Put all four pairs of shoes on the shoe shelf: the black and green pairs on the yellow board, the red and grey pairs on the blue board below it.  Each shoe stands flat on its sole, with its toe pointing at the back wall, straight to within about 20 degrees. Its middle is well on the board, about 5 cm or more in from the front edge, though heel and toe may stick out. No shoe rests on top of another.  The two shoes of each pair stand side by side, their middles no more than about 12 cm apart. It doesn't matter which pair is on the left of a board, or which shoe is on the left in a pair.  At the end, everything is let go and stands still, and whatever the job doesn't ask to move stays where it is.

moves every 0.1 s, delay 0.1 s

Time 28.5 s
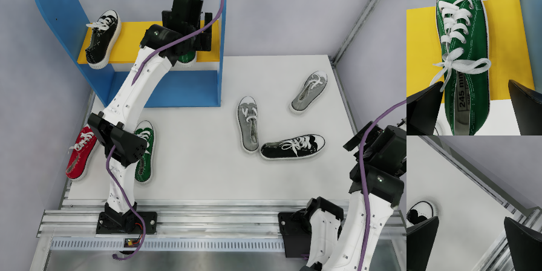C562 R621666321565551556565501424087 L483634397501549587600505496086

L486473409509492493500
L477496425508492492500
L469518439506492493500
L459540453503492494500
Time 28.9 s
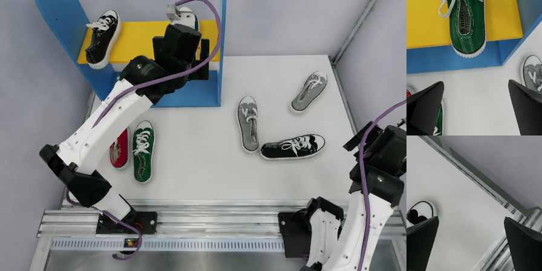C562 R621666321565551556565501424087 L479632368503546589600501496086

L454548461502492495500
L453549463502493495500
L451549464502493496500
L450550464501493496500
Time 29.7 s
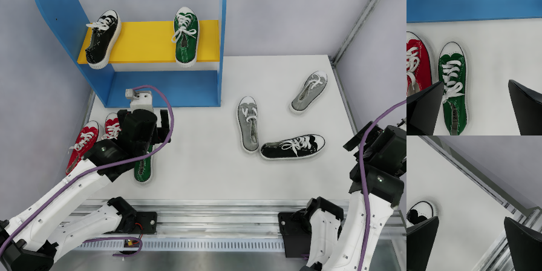C562 R621666321565551556565501424087 L449670340496552585600501504086

L463549469498498500500
L471536478499497500500
L478528485499497501500
L487516492
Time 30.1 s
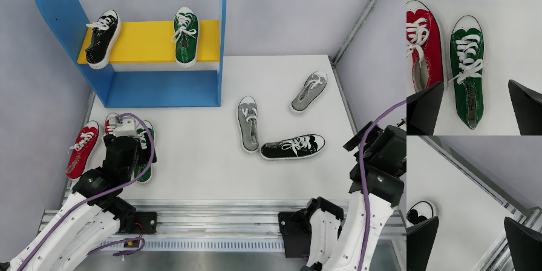C562 R621666321565551556565501424087 L439681333494551586600498508086

L493513495497499502500
L496509497498500502500
L496508497
L496507497
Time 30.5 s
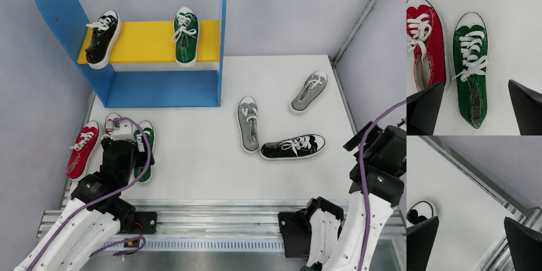C562 R621666321565551556565501424087 L437683332494551586600498508086

L496507497
L497506498
L497504498
L497502499
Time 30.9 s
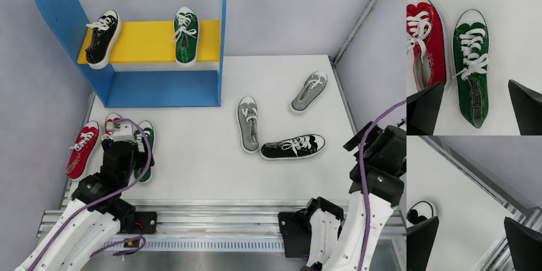C562 R621666321565551556565501424087 L437684331494551586600499508086

L497500499
L498500499
L498500500
hold
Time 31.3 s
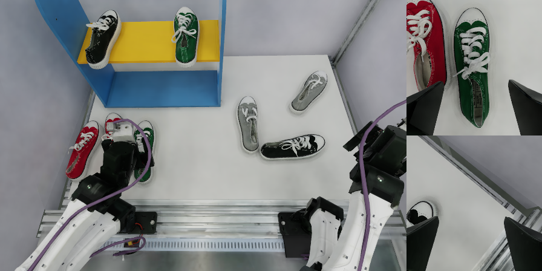C562 R621666321565551556565501424087 L437684331493552585600500508086

hold
hold
L503509508495501498500
L507519515490503495500
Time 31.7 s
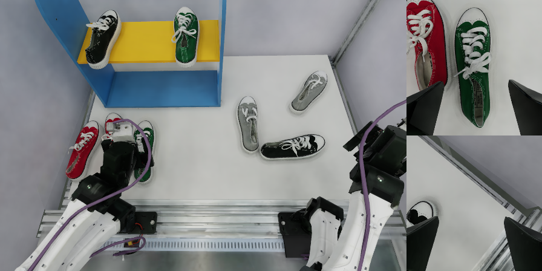C562 R621666321565551556565501424087 L436685331492552585600500509086

L505531520485502495500
L507535523484502494500
L508530522492503494500
L508524521500502495500
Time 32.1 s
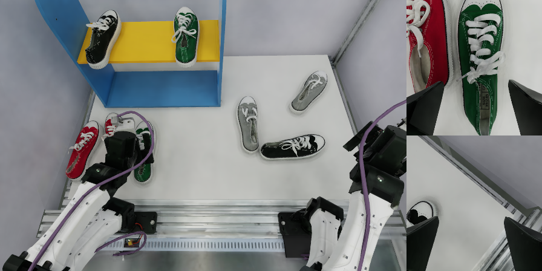C562 R621666321565551556565501424087 L433697335488569571599503514086

L509522516505503495500
L510519515508503495500
L508523508504503496500
L506526501500502498500
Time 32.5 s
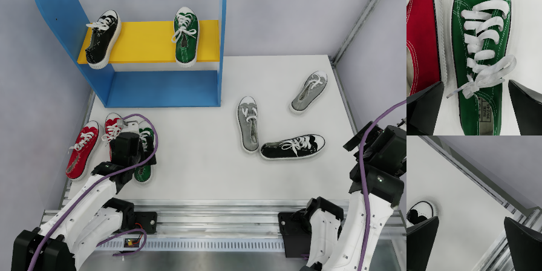C562 R621666321565551556565501424087 L433707335488570570599502514086

L506516502500502498500
L506505505502502497500
L506498507504502497500
L506498505503502497500
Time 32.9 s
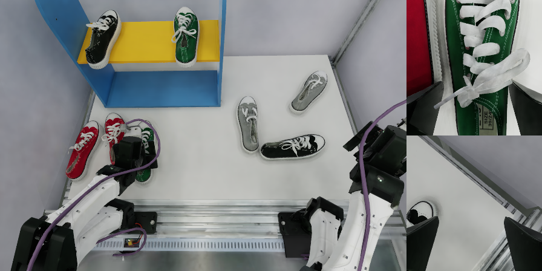C562 R621666321565551556565501424087 L433712335488572569599503514086

L506498504502502497500
L506498504502502497500
L505498504502502497500
L504498503
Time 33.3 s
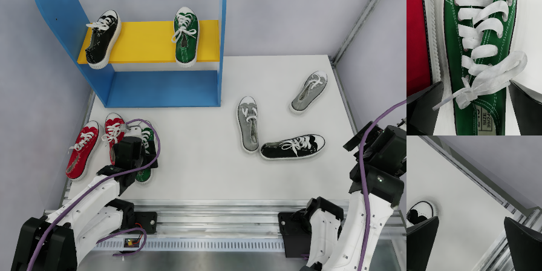C562 R621666321565551556565501424087 L434712335490571570599501513086

L502499501
hold
hold
hold
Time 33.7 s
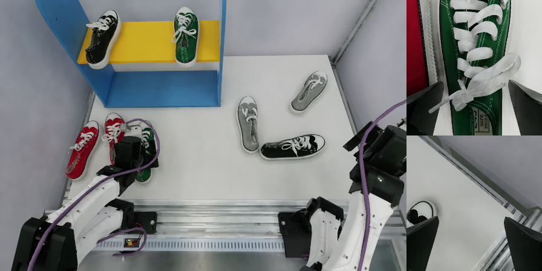C562 R621666321565551556565501424087 L435712336492571570599500512086

hold
hold
hold
hold
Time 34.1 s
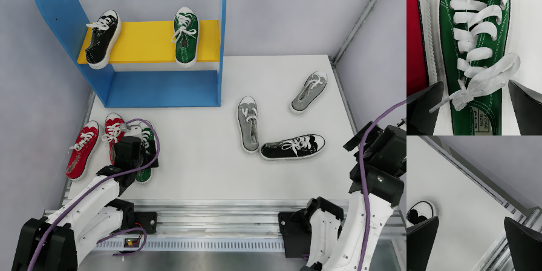C562 R621666321565551556565501424087 L435711336492570571599499512086

hold
hold
L500501500499500501460
L500501500499500501460
L500501500499500501460
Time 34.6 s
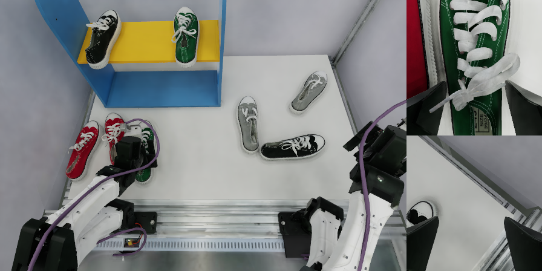C562 R621666321565551556565501424087 L435711336492570571599500512072

L500501500499500500460
L500501500499500501460
L500501500499500501460
L501491494496499502490
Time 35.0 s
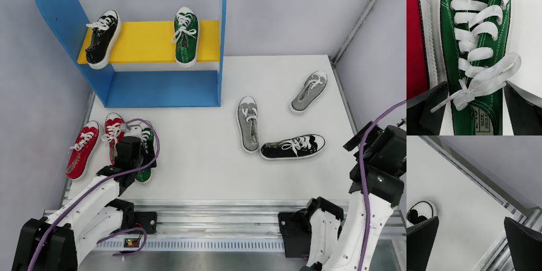C562 R621666321565551556565501424087 L435711336492570571599500512072

L501481489494498503490
L506457492495498503490
L511436499498499502490
L515416512504499500490
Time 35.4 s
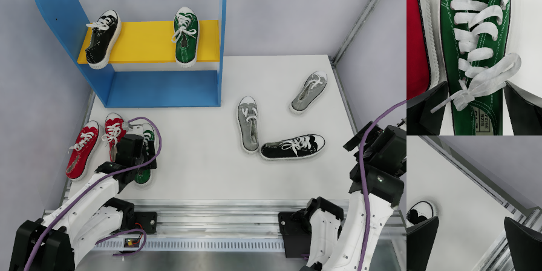C562 R621666321565551556565501424087 L437706332491577564600505509072

L517406522508499499490
L516407522509499499490
L516414519506499501490
L516417516506499501490
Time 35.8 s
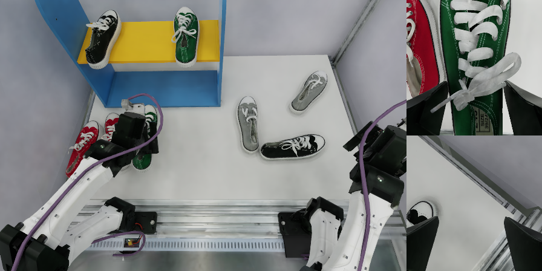C562 R621666321565551556565501424087 L443679339494573568600504505072

L516415517506500501490
L516413518508500499490
L515411519509499499490
L514418518510499498490
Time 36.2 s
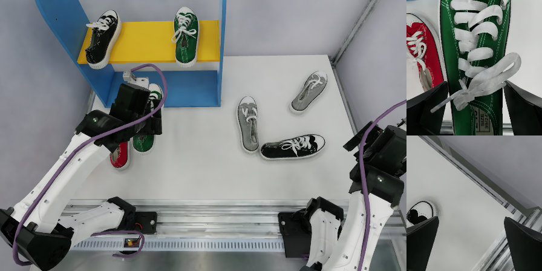C562 R621666321565551556565501424087 L450656346496571570600505500072

L514425516510499497490
L510440514510498496490
L509449513511498495490
L504464508510497496490
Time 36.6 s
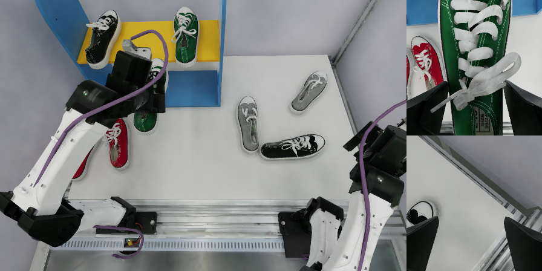C562 R621666321565551556565501424087 L455641351499568574600504498072

L501473505509497496490
L499477503508497496490
L499478503508497496490
L499477504509497496490
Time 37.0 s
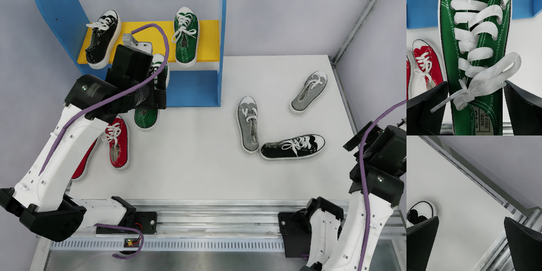C562 R621666321565551556565501424087 L455639351499567574600504498072

L500476505509497496490
L500477505509497496490
L501482504507497496490
L501489503505498497490
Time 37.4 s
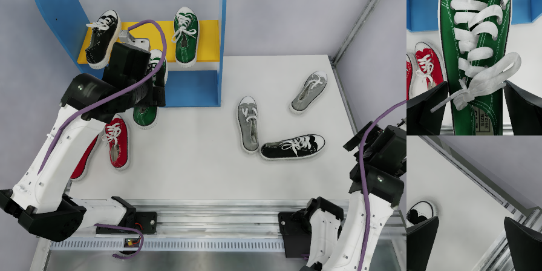C562 R621666321565551556565501424087 L455634352498564577600503500072

L501494502503499497490
L501495501502500498490
L501496500
L500497499
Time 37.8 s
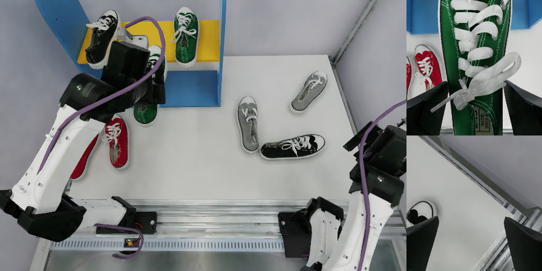C562 R621666321565551556565501424087 L455634353498562578600502501072

L500498499
hold
hold
hold
